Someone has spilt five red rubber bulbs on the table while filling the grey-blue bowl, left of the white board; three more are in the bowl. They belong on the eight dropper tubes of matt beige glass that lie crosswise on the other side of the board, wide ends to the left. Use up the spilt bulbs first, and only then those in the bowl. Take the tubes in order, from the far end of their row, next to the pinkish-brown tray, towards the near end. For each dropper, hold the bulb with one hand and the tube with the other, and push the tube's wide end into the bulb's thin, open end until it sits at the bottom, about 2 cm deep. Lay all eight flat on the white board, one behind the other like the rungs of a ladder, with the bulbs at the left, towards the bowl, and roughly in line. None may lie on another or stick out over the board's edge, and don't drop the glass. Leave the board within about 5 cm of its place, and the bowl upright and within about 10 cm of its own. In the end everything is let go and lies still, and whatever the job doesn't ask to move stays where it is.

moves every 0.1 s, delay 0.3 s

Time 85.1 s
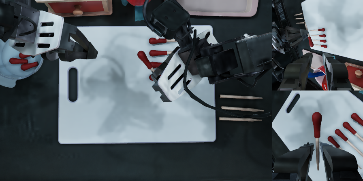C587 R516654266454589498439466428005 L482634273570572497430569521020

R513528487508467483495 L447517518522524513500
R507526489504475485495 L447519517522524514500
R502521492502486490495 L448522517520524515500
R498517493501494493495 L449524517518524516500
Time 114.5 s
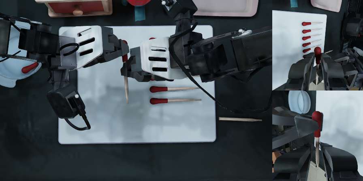C587 R499641266430571496429430494005 L499641275571570501570429506009

L500501496
L500501497
L500501497
hold
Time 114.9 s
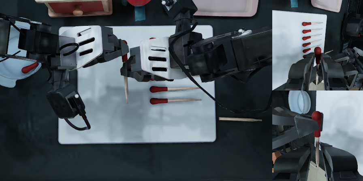C587 R499641266430571496429430495005 L499641275571570501570429507009

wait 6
R501502501
hold
R501500500 L500501499500500500516
R501500499 L500501500500500500516
R511509498504496497495 L493493500500501499512
R520519497508491493495 L486486505500500497500
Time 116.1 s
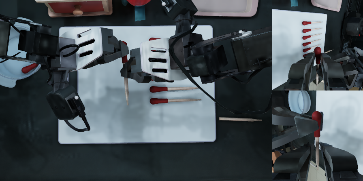C587 R499641266430571496429430495005 L499641275571570501570429507010

R532526488518477487495 L471480508490490499500
R538527479525465483495 L459480509481482502500
R539525470526457482495 L451488510474474506500
R537524467524455481495 L448496511471470510500
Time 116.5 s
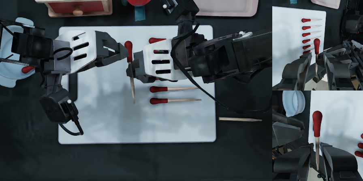C587 R505647267436577497425437479005 L495637273572569499569428510023

R534523467521453481495 L451503512470468512500
R530524467520452481495 L453507512471468514500
R525526469516454481495 L456510514472466515500
R523528470513456481495 L457511513472466515500
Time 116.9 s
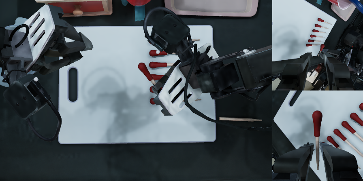C587 R517655259455589495439465429005 L480634273568573498564442551023

R516527477508467483495 L459514513474465516500
R511526483505476486495 L460515513474465517500
R505521489503486490495 L461517513476464518500
R502517492501493493495 L461518513477463518500
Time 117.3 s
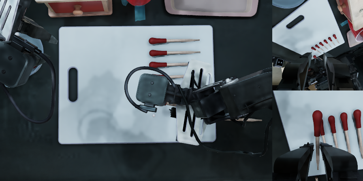C587 R526665251479598497485494401005 L465636275557582495541477588023

R501513493500497496495 L462522512479464520500
R500510493500498497495 L463525512479465522500
R500508494 L475531510482469525500
R500506494500499498495 L486536509483473528500
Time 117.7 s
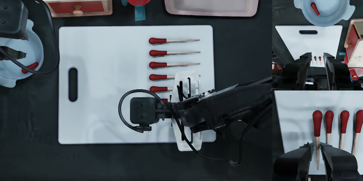C587 R528673249492600499501499400005 L451641277541590489493515599023

R500504494 L500532506489485523500
R500503495 L511522507495494515500
R500501494 L509512506498498507500
R500500495 L504505505499499503500
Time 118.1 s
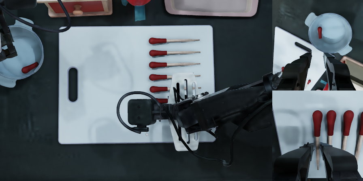C587 R528676249495600500501500400005 L445651278521596481459527587023

R499500494 L501501504
R500500494 L500500504
R499499494 L500500504
R500499495 L501500504
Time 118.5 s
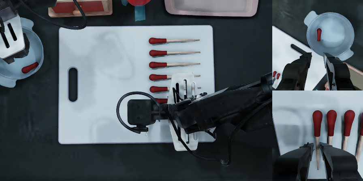C587 R528676249495600501501501400005 L447655279513597478454526585023

R501500496 L500500504
L500500503
L500500503
hold
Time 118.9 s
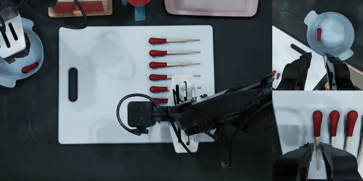C587 R528676248495600500502500400005 L447655279512597477454526585023

hold
hold
hold
hold
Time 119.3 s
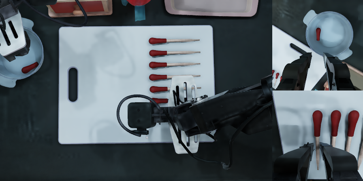C587 R528676247495600500502500400005 L447655280512597477453526584023

hold
R500500500500500500514
R500500500500500500514
R500487500499500503510
R501476500498500505500
R517464505497502506500
R534459510497503506500
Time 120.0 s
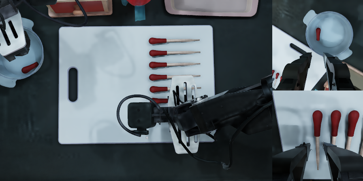C587 R528676247495600500502500400017 L447655280512597477453526585024

R551466514497504504500
R561474516498505502500
R568485517498505500500
R570491518498504499500
